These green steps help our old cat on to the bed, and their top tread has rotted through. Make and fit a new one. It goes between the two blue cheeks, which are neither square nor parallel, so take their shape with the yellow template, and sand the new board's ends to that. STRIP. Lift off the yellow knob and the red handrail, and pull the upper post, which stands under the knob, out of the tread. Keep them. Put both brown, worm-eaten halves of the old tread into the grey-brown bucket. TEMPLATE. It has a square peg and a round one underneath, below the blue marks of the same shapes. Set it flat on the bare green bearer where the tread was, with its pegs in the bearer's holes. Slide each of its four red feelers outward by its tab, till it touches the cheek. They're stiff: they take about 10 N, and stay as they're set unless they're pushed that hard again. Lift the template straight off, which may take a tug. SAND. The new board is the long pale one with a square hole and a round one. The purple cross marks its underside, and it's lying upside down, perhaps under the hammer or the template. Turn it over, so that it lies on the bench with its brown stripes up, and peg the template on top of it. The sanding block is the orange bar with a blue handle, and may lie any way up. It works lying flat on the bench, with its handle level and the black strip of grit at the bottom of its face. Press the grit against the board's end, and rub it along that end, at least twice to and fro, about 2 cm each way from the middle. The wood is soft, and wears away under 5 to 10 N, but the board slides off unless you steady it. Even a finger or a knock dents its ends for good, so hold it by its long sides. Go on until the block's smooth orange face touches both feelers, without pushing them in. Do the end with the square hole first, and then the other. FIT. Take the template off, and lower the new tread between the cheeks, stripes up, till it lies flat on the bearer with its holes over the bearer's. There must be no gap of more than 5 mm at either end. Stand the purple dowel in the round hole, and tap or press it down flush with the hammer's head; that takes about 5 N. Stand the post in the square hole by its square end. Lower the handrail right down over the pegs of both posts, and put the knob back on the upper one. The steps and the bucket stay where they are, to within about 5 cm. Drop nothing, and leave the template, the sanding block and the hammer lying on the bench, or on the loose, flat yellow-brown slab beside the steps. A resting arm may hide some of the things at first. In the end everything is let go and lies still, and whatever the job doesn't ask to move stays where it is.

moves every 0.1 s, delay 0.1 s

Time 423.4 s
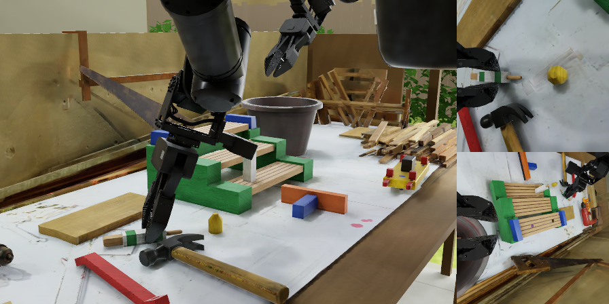C513 R528529588449575457435500576023e641453596 L465586452467594489532500405020e496472394

L500500500500500500488
L500500500500500500488
L500494500
L500488500
L501473507503497493490
L501462515506494487490
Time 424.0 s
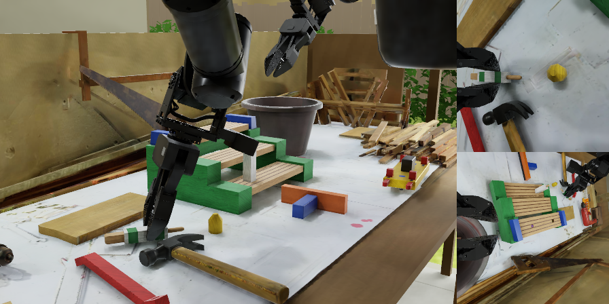C513 R528529588449575457435500576023e641453596 L467584452471595488533498406020e496471393

L494455525508493487490
L496457529509493486490
L497460532509493486490
L495461532508492487490
L497464533509493487490
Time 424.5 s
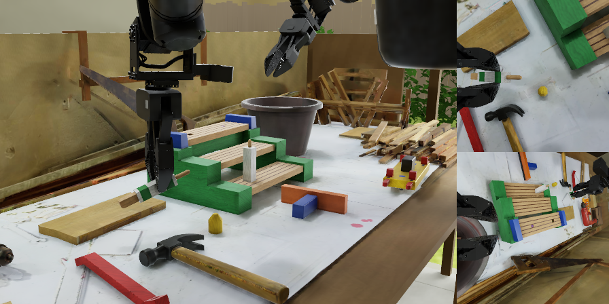C513 R528529588449575457435500576023e641453596 L471563465504600500546498411020e494462391

L498466535510493487490
L498467535509493487490
L499468536510493487490
L500469537511493487490
L500470536510493487490
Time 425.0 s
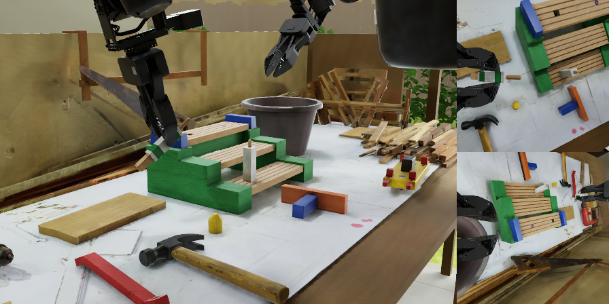C513 R528529588449575457435500576023e641453596 L473549481527595517555499417020e491461395

L501471538511493487490
L502472538511493488490
L502474538511492488490
L503476539512493487490
L503480536511494488490
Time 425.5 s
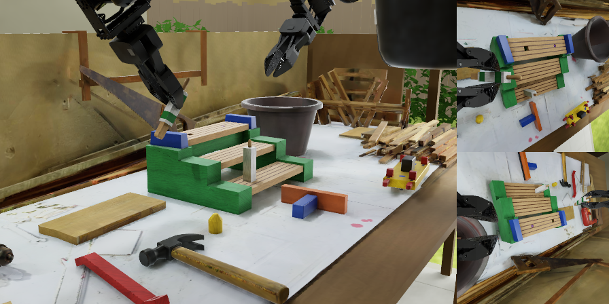C513 R528529588449575457435500576023e641453596 L476535500546580539565500424020e489463402

L503483534510494490490
L503487526508495493490
L503489526508495493490
L504489531510495491490
L504492527508496493490
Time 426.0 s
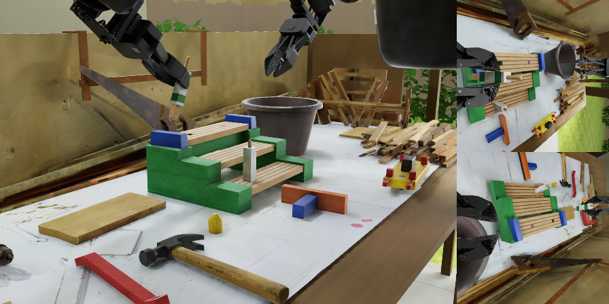C513 R528529588449575457435500576023e641453596 L478528516553563556573500431020e488467407

L503499527508495493490
L503501531510495492490
L504504526508496493490
L502510516507497494490
L501513509507497495490
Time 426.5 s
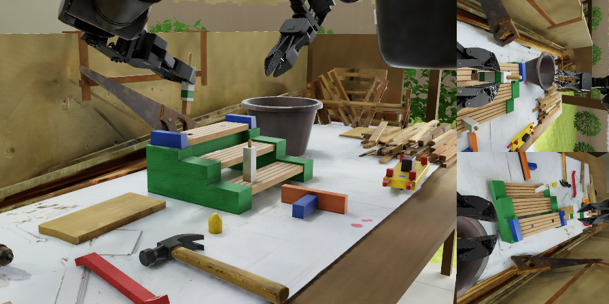C513 R528529588449575457435500576023e641453596 L480528530556546569578501437020e489475414

L500516505505497495490
L500512505504497496490
L500509505503498498490
L500507503502499498490
L499505503503499498490
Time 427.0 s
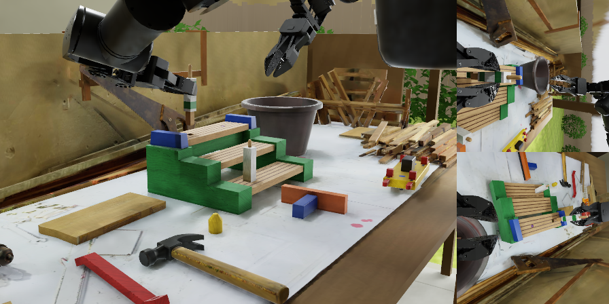C513 R528529588449575457435500576023e641453596 L481534533555537575580500440020e491481417

L499503502
L500504501
L500504501
L499505500
L499503500
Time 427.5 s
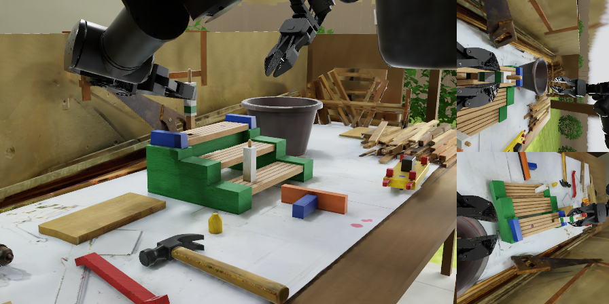C513 R528529588449575457435500576023e641453596 L480536534555534576581500441020e492483419

L500501500
hold
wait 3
L500502501499501500490
L500504501498502501490
L499505501
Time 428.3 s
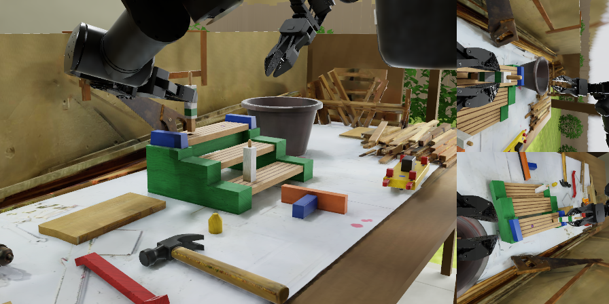C513 R528529588449575457435500576023e641453596 L481538533556535575580500440020e492484420

L499505501
L499507500
L500507500
L500509499
L500511499
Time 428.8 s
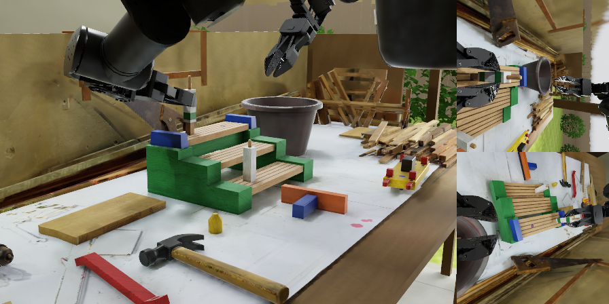C513 R528529588449575457435500576023e641453596 L480540534556536575580500440020e492485422

L500512499
L501510500
L500508500
L500508499
L500509499
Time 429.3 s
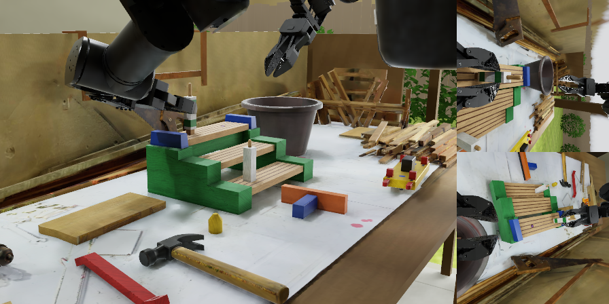C513 R528529588449575457435500576023e641453596 L480544534556536574580501439020e493487425

L500511499
L499511499
L499505499
L499502499
hold
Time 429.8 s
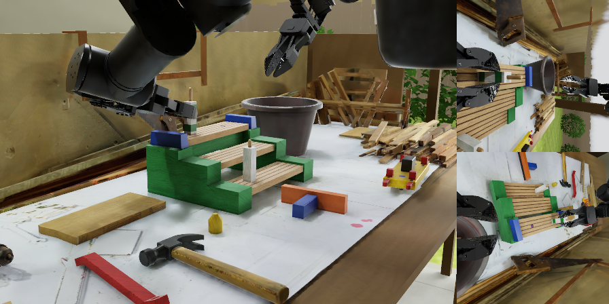C513 R528529588449575457435500576023e641453596 L480546534556536575580500440020e494488426

hold
L500501499500500500522
L500501499500500500522
L500501500500500499519
L501500500500500500508
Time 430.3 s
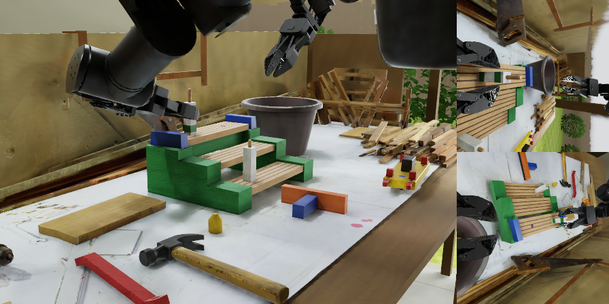C513 R528529588449575457435500576023e641453596 L480547534556536574580500440036e494488426

hold
hold
hold
hold
L495493495
L491485489
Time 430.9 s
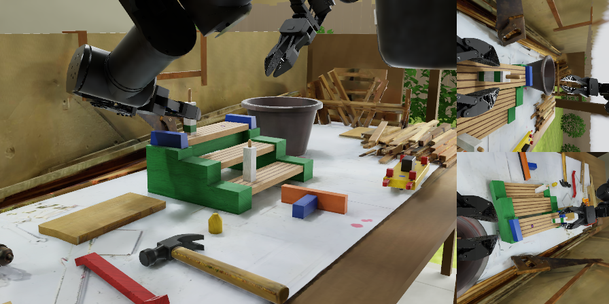C513 R528529588449575457435500576023e641453596 L481547533556536574580500440040e494487424

L487482480497495503500
L486481474493490505500
L492486477494493504500
L495491474494494504500
L494495470492491505500
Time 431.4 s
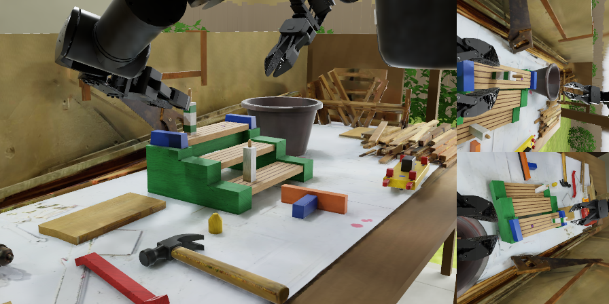C513 R528529588449575457435500576023e641453596 L475540523546545577586499449040e492478408

L495496471492492505500
L497498471492492504500
L497499468491490504500
L496499471493492503500
L498500472492492502500
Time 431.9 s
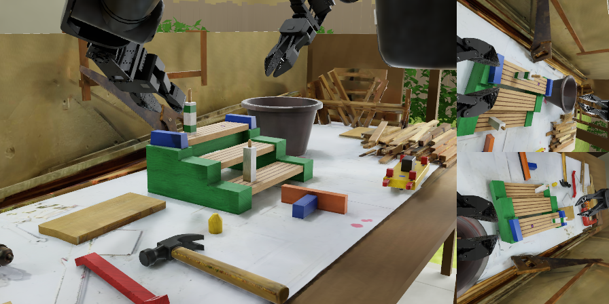C513 R528529588449575457435500576023e641453596 L471540508528559575594500465040e495467392

L496504467490490503500
L497502472492492503500
L497502472492492502500
L497503468491491502500
L496502473492492502500
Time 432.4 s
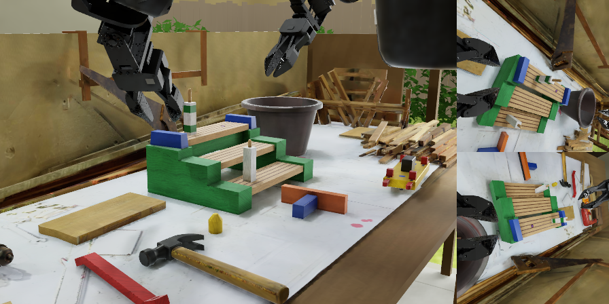C513 R528529588449575457435500576023e641453596 L469543492514572568598499481040e500458382

L497503474492492501500
L496504470491490501500
L496502473492492502500
L497502474492492501500
L496504470491490500500
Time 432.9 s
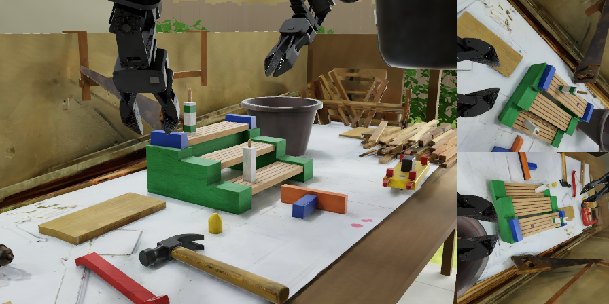C513 R528529588449575457435500576023e641453596 L467546477502582557600499497040e504451377

L495504474492492501500
L496504474492492500500
L496506470490490499500
L495505474492491500500
L496505476493492500500
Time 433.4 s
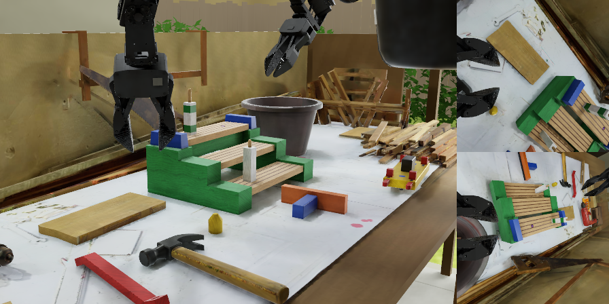C513 R528529588449575457435500576023e641453596 L465550462495591542599499515040e506448374

L496507469490490498500
L496506474492492498500
L494506476493492499500
L495509470491490498500
L495508474492491498500
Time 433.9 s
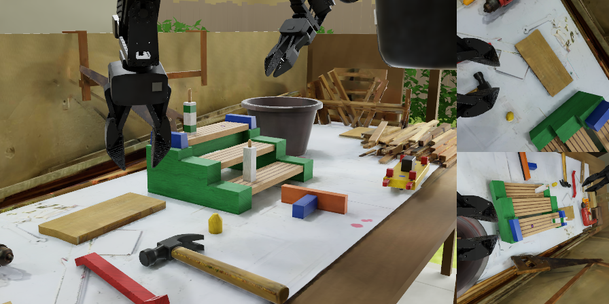C513 R528529588449575457435500576023e641453596 L464554447492596526595499531040e506448374

L495508476492491498500
L495511472491490497500
L495509476493492497500
L496511476493491496500
L497514471492489495500
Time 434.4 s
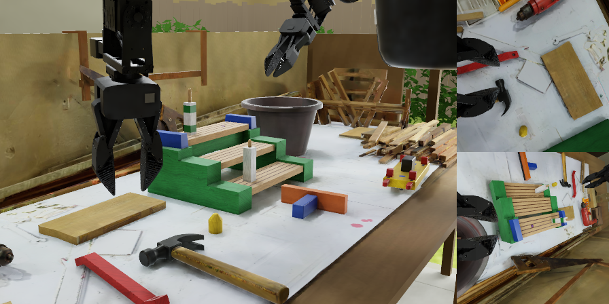C513 R528529588449575457435500576023e641453596 L462560433495599510589500546040e504451377

L497512475493491496500
L498515476493492496500
L499517478493491495500
L500516479493492495500
L499510487496495497500
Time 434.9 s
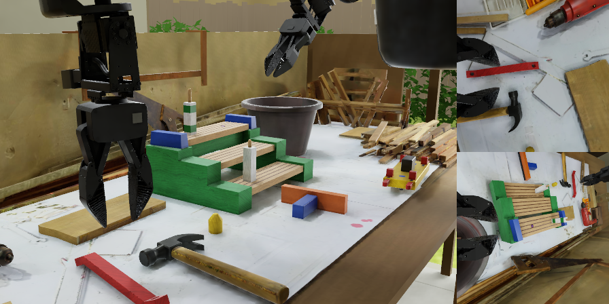C513 R528529588449575457435500576023e641453596 L461567420502600497580500560040e501455380

L500510491497496498500
L501511492497496497500
L502511493497496497500
L500508495497497498500
L501507496498497498500
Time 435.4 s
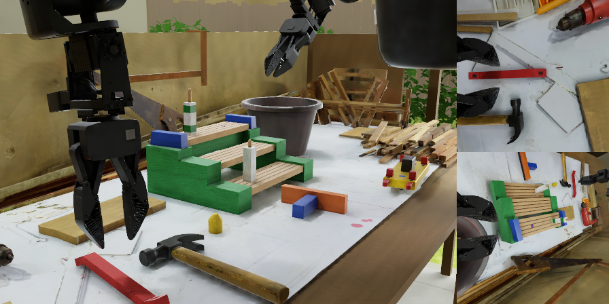C513 R528529588449575457435500576023e641453596 L461572415507599492575500566040e498460384

L500506497499497499500
L500506496498498499500
L500506496498498498500
L501505497
L499502498
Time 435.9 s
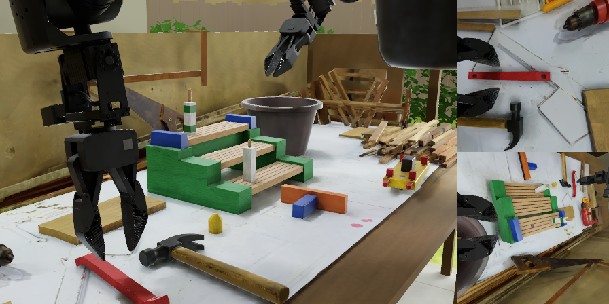C513 R528529588449575457435500576023e641453596 L462575413511599489572500569040e497462387

L499501500
hold
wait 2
L500508501
L501515500
L503516498
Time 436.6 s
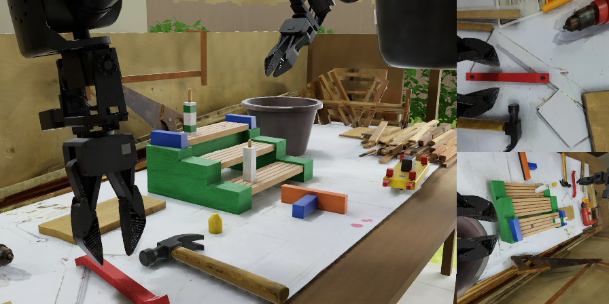C513 R528529588449575457435500576023e641453596 L461578413511599489572500569040e497463387

L502511498
L501509499
L501508500
L502508499
L501507499
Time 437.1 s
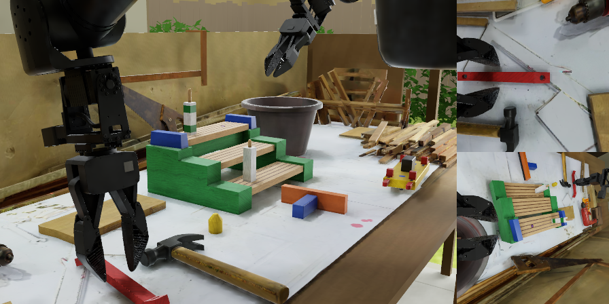C513 R528529588449575457435500576023e641453596 L462583413511599489572500569040e497466389

L501507499
L501507500
L501505500
L501502500
hold
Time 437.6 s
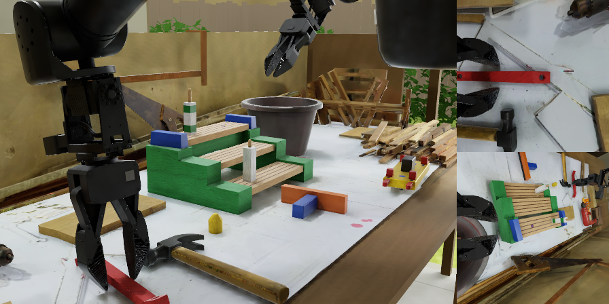C513 R528529588449575457435500576023e641453596 L462586413511599489572500569040e497467390

hold
hold
L500501500500500500467
L500500500500500500467
L500500500500500500475
L500500500500500500489
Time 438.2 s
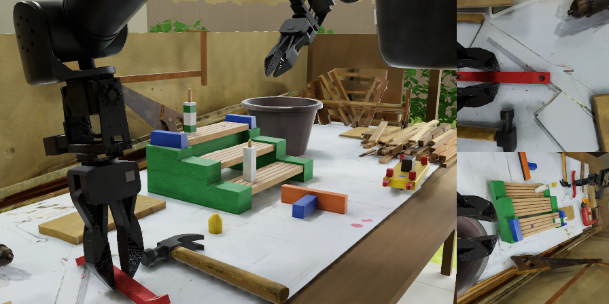C513 R528529588449575457435500576023e641453596 L462586413511599489572500569020e497467390

L500500500500500500488
L500500499500500500488
L500494500
L500488500
L503477514501499502490
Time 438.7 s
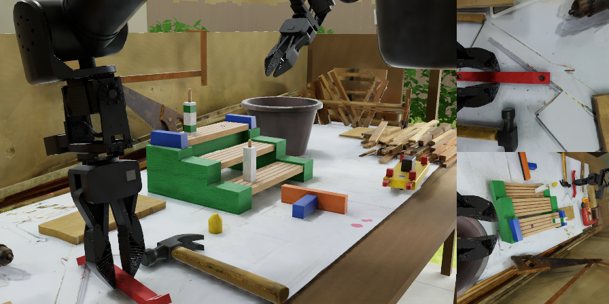C513 R528529588449575457435500576023e641453596 L463585412511599489572500569020e497466389

L505468529503498504490
L507471535504499504490
L506477532504499503490
L507481532504499503490
L502488520502500503490
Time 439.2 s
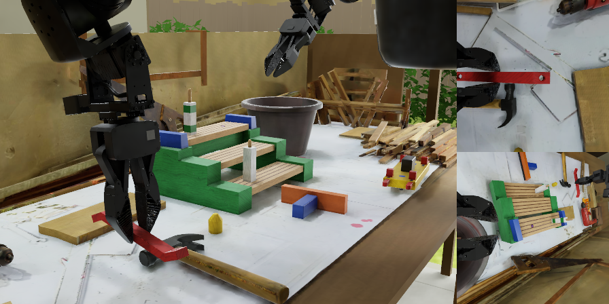C513 R528529588449575457435500576023e641453596 L467573426507600493570500572020e498462386

L504488520502500502490
L506485527503499503490
L507482534504499503490
L504488520
L504489521502500502490
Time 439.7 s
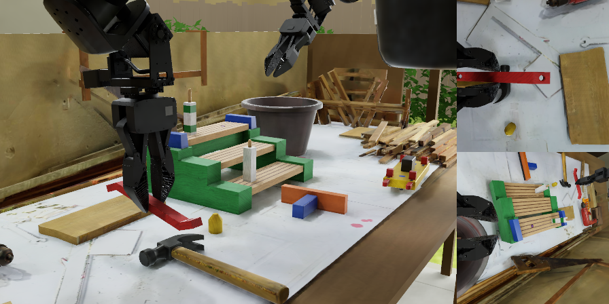C513 R528529588449575457435500576023e641453596 L471566438503600497569500573020e498461385

L506486528503499503490
L509484536504499503490
L505489522502500503490
L506489523502500502490
L507486528503499503490
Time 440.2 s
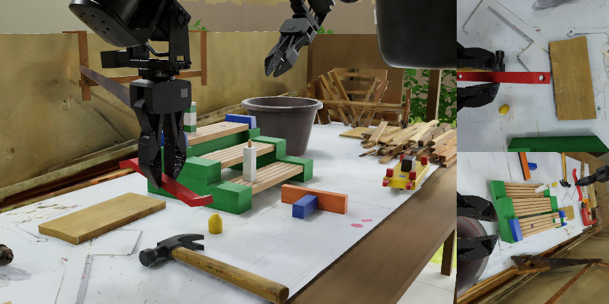C513 R528529588449575457435500576023e641453596 L474561449499600500567500574020e497461386

L509484535504499503490
L506490522
L505490523502500502490
L506487529502499503490
L511484537504500503490
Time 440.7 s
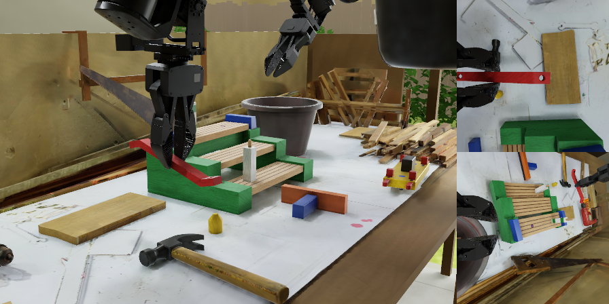C513 R528529588449575457435500576023e641453596 L477555462495600503565501576020e496463389

L507489523503500502490
L506490523503500502490
L506488529502499503490
L511485537503499503490
L507489524503500502490e494499510
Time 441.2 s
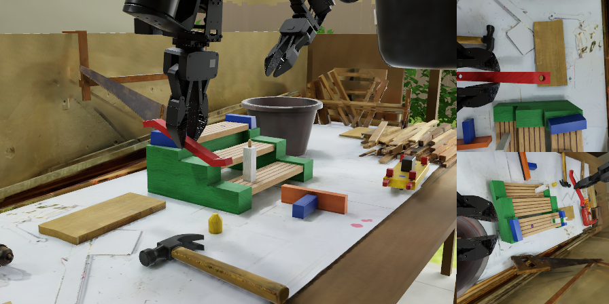C513 R528529588449575457435500576023e641453596 L482550476490599507564501577020e494466394

L507490523503500502490e494497510
L507488527502499503490
L512486535503500503490
L508491523
L508492522502500502490
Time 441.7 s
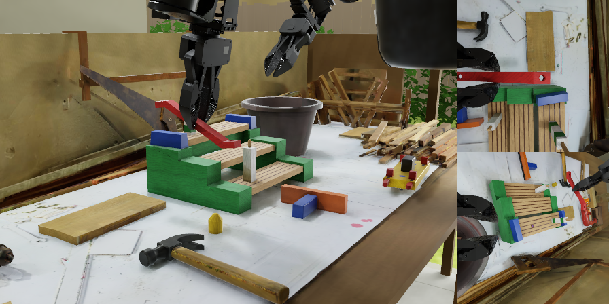C513 R528529588449575457435500576023e641453596 L486544489486598511563500578020e490468402

L508490528502499503490
L512487536503500503490e490498526
L507491523e491491517
L507492522502500502490
L508492529502499503490
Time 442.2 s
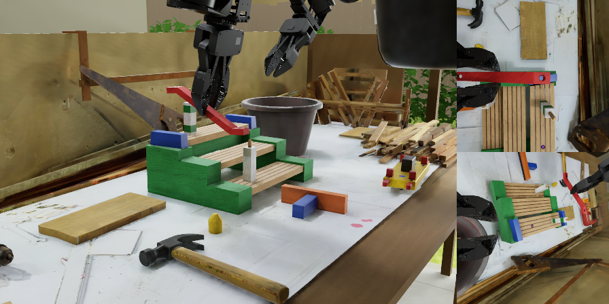C513 R528529588449575457435500576023e641453596 L489540501482597514561500579020e487468411

L511490534503500503490
L507493523e493491520
L505497518502499502490e493487517
L503499517501499503490
L507500517
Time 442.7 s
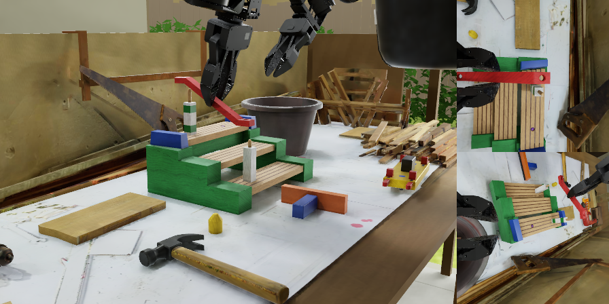C513 R528529588449575457435500576023e641453596 L493538514478596517559500581020e485467421

L504500514501500502490
L502500512e496488513
L503500509e495484512
L500499507
L500499506501500501490
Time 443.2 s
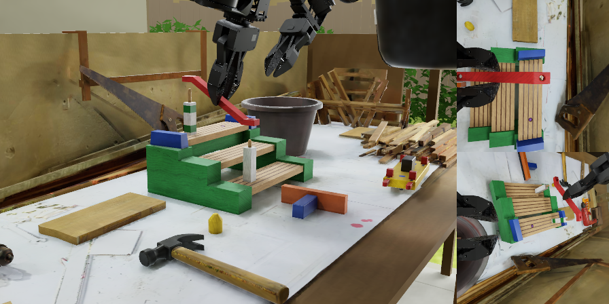C513 R528529588449575457435500576023e641453596 L495538520476595518559500580020e483465428

L500502504
L500505502e497489504
L501507500e497487505
L498502499
hold
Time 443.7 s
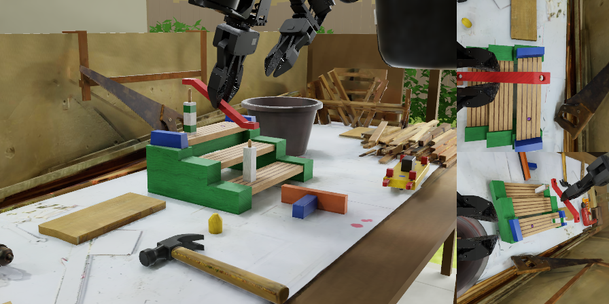C513 R528529588449575457435500576023e641453596 L495540521475595519559500581020e483462430

hold
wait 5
L499503500
L499506499
L498507499
L499507499e499493504
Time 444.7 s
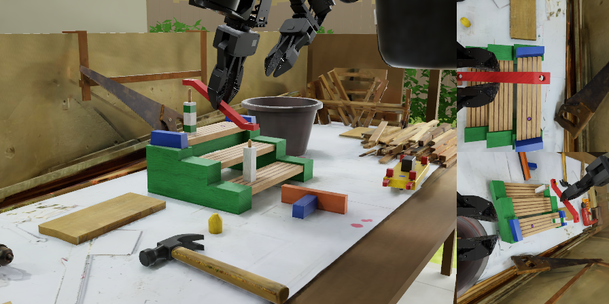C513 R528529588449575457435500576023e641453596 L495541521475595519560499580020e483461430

L499507499e498491505
L498505498
L499508499
L499510500
L499511499
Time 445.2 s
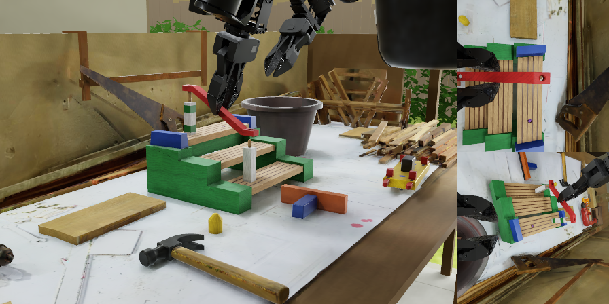C513 R528529588449575457435500576023e641453596 L495544521475595519560499580020e482460431

L500510499e499497505
L499508499e499495505
L499507499
L499508499
L500508499
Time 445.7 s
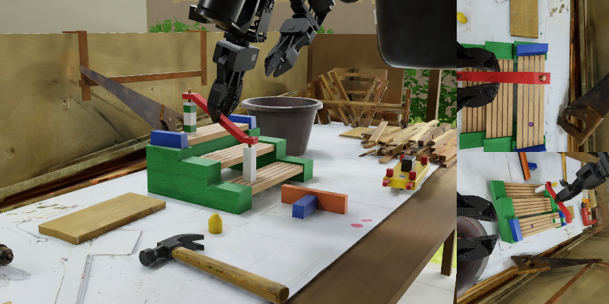C513 R528529588449575457435500576023e641453596 L495548521475595519559499580020e482459432

L500506499
L499503500
Le499497503
Le499496503
hold
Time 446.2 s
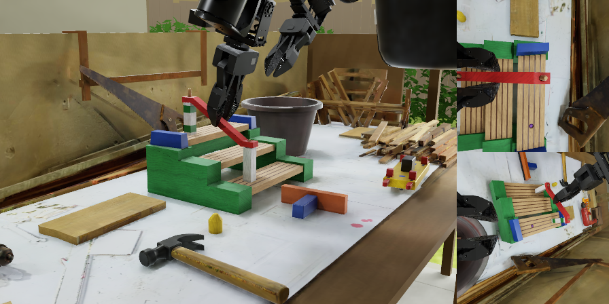C513 R528529588449575457435500576023e641453596 L495550521475595519559500580020e482460433

hold
hold
L500501499500499500522
L500501499500499500522
L501501499499500500518
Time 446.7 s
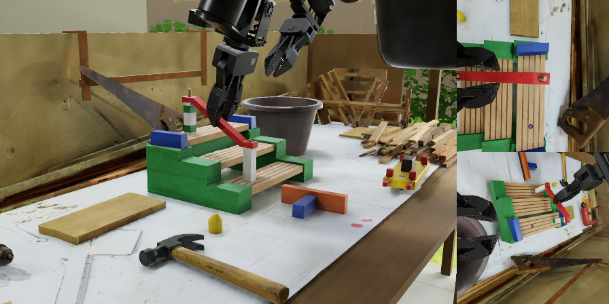C513 R528529588449575457435500576023e641453596 L495550521475595519559499581027e482459433

L501500500499500500508
hold
hold
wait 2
L501490499
L503480498
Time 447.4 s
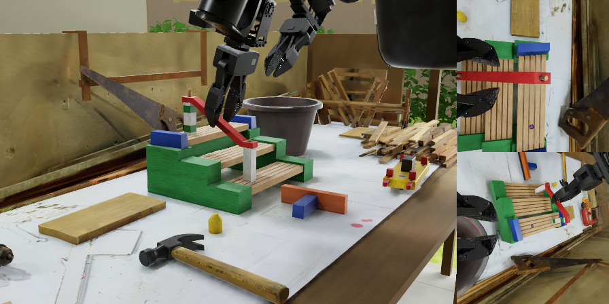C513 R528529588449575457435500576023e641453596 L495550520475595518559500581040e482459432

L504472489503508503500
L503471479505516505500
L502484468505517504500
L500496464504515504500
L500502469502511503500
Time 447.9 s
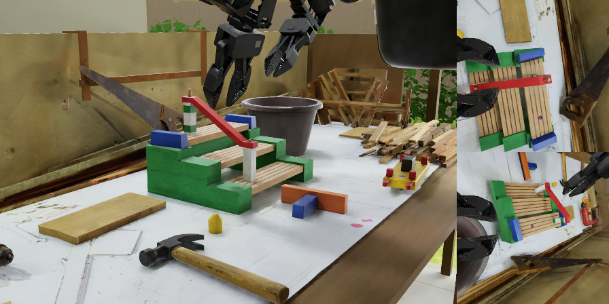C513 R528529588449575457435500576023e641453596 L496539509474592530576500565040e483453416

L500505471503511502500
L499508468505514502500
L499509469503511502500
L499510470503510502500
L500512469504514502500
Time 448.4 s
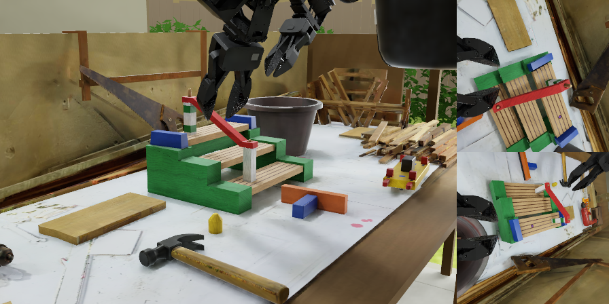C513 R528529588449575457435500576023e641453596 L495542497477588541587500549040e490452396

L500512470502510501500
L500513471503510501500
L501516470505514501500
L500516470503510500500
L501517471503510500500
